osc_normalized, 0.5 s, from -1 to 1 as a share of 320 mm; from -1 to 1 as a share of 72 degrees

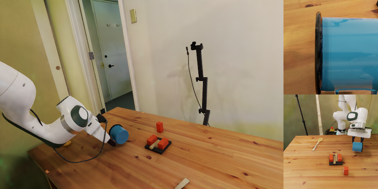R 530 58 40, 46 -19 -86, -32 -95 4, 48. Camera 90 -547 506, 75 60 -29, 59 -80 -13

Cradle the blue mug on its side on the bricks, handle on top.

[0.105, -0.160, 0.190, -0.412, 0.228, 0.255, 0.13]
